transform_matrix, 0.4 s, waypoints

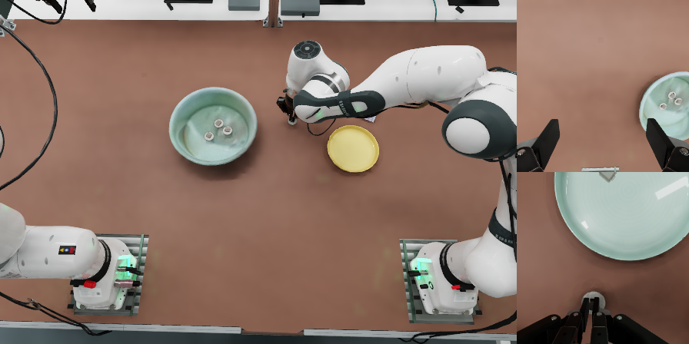R 512 -76 34, -1 0 -100, -40 -92 0, 10. L 612 523 417, 3 -5 -100, 1 -100 5, 89. Camera -55 37 1038, 33 1 -94, 1 -100 -1
right matrix: 0.918 -0.397 -0.005 0.512 -0.397 -0.918 0.004 -0.076 -0.007 -0.001 -1.000 0.034; gripper: 0.010
left matrix: 1.000 0.007 0.027 0.612 0.008 -0.999 -0.048 0.523 0.027 0.048 -0.998 0.417; gripper: 0.089

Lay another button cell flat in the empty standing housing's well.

right matrix: 0.919 -0.393 -0.007 0.511 -0.393 -0.919 0.001 -0.078 -0.007 0.002 -1.000 0.037; gripper: 0.000
